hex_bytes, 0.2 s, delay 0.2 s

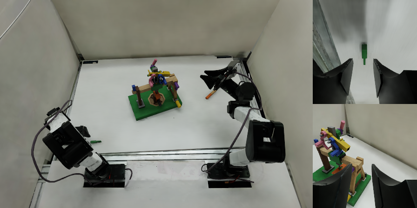R 211 659 571, -75 -24 62, 64 0 77, 33. L -399 910 347, 0 100 -1, -8 1 100, 36. Camera 964, -2 85 53, 100 3 0

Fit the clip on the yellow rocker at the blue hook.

800800800800800800A017DA7E685E80D7F9801981
